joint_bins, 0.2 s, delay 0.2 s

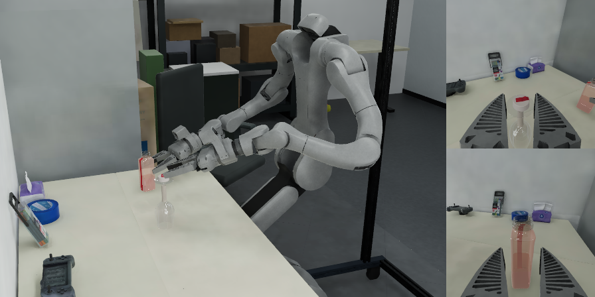R joints -109 -41 -7 -101 35 2 2, 563 -273 94, 92 26 -30, 27 -96 1, 74. L joints 94 40 18 -133 -42 36 18, 566 73 214, 85 -38 -37, -41 -91 0, 60. Camera 947 1693 898, -31 -89 -34, -94 33 0

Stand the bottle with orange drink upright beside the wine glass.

112 126 136 120 130 133 127 186 139 132 115 116 120 132 129 162
